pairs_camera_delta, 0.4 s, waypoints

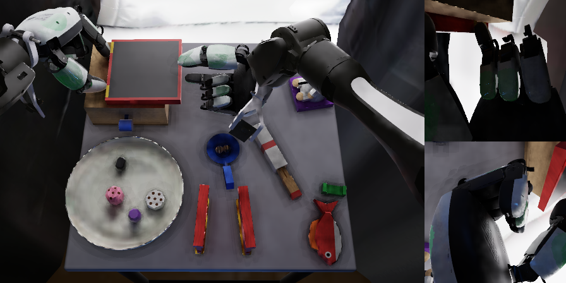R -41 -126 740, -67 -64 38, -13 -40 -91, 41, tips 36 102 75, 38 37 82, 11 74 12, 24 73 -4, 37 72 -19. L -195 -129 738, 90 18 40, 0 -91 41, 53, tips 49 -112 61, 49 -34 66, 29 -76 1, 46 -71 -7, 57 -73 -27. Camera 702, 0 -41 -91

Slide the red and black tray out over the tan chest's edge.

R: grip=-3 thumb thumb_x=+0 thumb_y=+0 thumb_z=+0 index index_x=+0 index_y=+0 index_z=+0 | L: position x=+4 y=+2 z=+0 rotation rx=-0.3 ry=+0.6 rz=+0.3 grip=-3 thumb thumb_x=+0 thumb_y=+0 thumb_z=+0 index index_x=+0 index_y=+0 index_z=+0
